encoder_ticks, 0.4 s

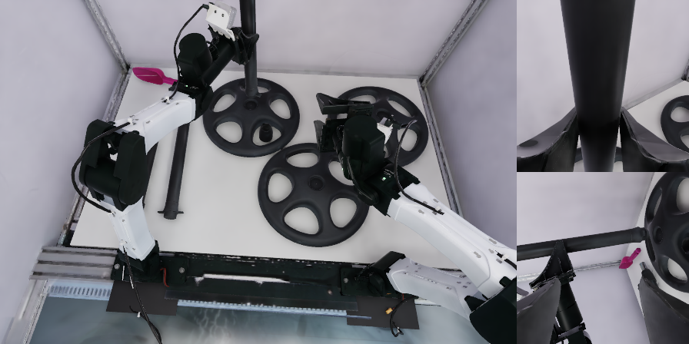R joints 37 64 48 0 30 95, 342 -119 284, 97 10 -23, -22 -9 -97, 75. L joints -20 109 83 38 14 -3, 542 70 335, 81 -54 21, -55 -83 -1, 37. Camera -107 9 825, 46 2 -89, 6 -100 0
2467,2780,2594,2051,2386,3126,75,1819,3289,2996,2475,2203,2017,37

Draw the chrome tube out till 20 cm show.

2467,2780,2594,2051,2386,3126,76,1818,3295,2952,2507,2204,2022,0
